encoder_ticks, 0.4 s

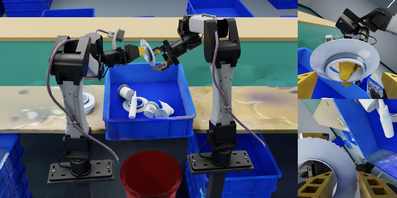R joints 7 109 91 -71 -63 34, 339 -37 213, -10 89 -45, -49 -44 -75, 31. L joints -10 95 45 54 68 -39, 348 13 251, 21 -98 2, -80 -16 58, 89. Camera -766 83 857, 80 -8 -59, -9 -100 0
2131,3289,3086,1241,1336,2438,31,1935,3128,2557,2661,2825,1602,89

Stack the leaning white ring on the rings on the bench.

2131,3290,3086,1241,1336,2438,28,1908,3151,2573,2653,2803,1594,90
